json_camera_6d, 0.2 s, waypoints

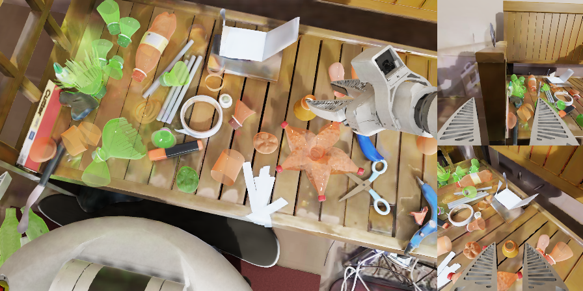R 205 -95 753, -35 -20 92, 79 -59 17, 55. L -399 41 618, 20 -78 60, 98 20 -6, 119. Camera 809, 0 -29 -96
{"right": {"position": [0.205, -0.095, 0.753], "rotation": [-0.507, -0.782, -0.362, 0.789, -0.590, 0.169], "gripper": 0.055}, "left": {"position": [-0.399, 0.041, 0.618], "rotation": [0.073, -0.598, -0.798, 0.978, 0.199, -0.060], "gripper": 0.119}}

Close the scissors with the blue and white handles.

{"right": {"position": [0.209, -0.089, 0.750], "rotation": [-0.530, -0.769, -0.358, 0.769, -0.614, 0.179], "gripper": 0.056}, "left": {"position": [-0.399, 0.041, 0.618], "rotation": [0.073, -0.598, -0.798, 0.978, 0.199, -0.060], "gripper": 0.119}}
